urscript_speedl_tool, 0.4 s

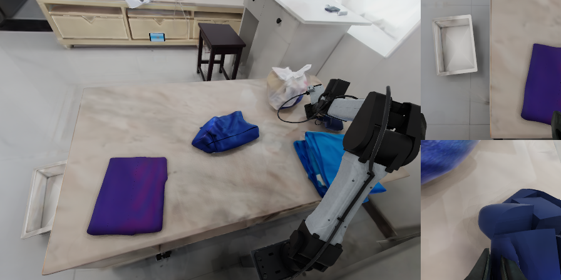R 537 497 574, 41 63 66, 85 -52 -3, 10. L -382 255 128, -12 88 46, 96 -1 27, 98. Camera 1011, 10 80 59, 99 -12 0

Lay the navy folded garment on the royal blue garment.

speedl(in_tool([0.064, 0.074, -0.053, -0.16, 0.16, 0.02]), a=5) # right
rq_move(255) # right
speedl(in_tool([0.000, 0.000, 0.000, 0.00, 0.00, 0.00]), a=5) # left
rq_move(0) # left
